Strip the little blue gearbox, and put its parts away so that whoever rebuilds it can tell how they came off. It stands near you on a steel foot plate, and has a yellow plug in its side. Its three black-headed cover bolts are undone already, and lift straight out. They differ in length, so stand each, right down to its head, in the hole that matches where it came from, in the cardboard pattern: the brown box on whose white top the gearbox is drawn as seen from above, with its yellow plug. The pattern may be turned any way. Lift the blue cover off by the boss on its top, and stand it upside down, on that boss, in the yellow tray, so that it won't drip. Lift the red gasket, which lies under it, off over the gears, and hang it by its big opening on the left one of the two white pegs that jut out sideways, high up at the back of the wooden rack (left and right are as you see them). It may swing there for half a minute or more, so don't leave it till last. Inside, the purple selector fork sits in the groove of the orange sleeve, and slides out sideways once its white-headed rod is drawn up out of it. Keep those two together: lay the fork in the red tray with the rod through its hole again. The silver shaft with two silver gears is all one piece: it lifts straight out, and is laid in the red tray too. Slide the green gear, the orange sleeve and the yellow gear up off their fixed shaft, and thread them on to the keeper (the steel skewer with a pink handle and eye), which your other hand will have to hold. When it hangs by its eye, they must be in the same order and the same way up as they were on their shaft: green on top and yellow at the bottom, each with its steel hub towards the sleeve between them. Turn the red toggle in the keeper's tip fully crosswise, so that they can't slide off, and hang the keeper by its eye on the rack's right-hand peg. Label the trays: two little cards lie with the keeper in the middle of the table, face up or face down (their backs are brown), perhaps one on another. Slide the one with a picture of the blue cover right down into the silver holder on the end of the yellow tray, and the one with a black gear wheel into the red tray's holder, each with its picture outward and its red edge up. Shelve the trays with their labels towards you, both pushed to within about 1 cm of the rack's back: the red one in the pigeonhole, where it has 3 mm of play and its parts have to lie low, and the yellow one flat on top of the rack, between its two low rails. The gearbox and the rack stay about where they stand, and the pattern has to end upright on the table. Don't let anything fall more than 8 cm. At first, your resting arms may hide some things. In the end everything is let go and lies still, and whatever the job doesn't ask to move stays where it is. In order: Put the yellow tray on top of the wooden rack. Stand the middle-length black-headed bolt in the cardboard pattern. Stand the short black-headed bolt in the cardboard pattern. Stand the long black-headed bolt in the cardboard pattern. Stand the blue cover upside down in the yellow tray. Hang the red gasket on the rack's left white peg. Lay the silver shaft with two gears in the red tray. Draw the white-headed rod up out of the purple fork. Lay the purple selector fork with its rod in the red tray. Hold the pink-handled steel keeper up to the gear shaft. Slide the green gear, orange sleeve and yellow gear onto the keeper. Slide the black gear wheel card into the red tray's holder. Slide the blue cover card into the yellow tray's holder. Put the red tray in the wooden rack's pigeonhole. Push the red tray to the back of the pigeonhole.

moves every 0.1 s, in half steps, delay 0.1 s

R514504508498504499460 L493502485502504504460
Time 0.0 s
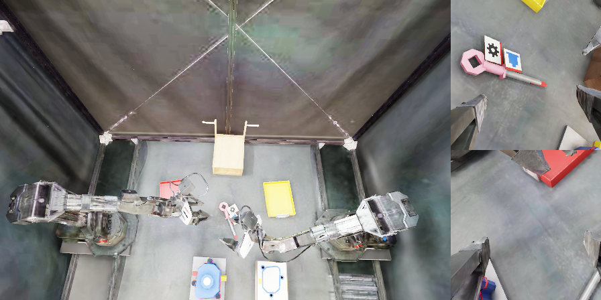C564 R502741293418547531547526584073 L487743310580559508546448428073

R530508516498510499460 L486506471505506506460
R568516536498522496465 L470508432512518511467
R600518553496532495484 L458508404520526514485
R626526567496540492494 L446512376529534511495
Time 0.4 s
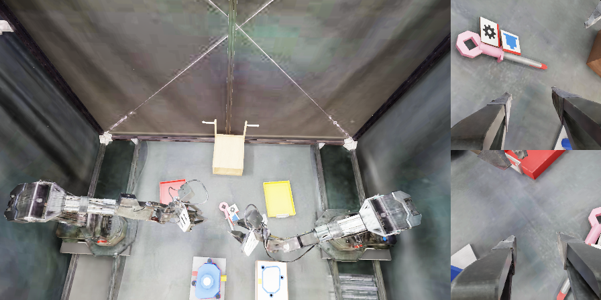C564 R510744297422550537554525581028 L484746302577564506545454424030

R639532574496546492500 L441510362537540507500
R647534577497550490500 L437512360546548501500
R648538578501550488500 L437512360549550493500
R650540579502552487500 L439512364547550482500
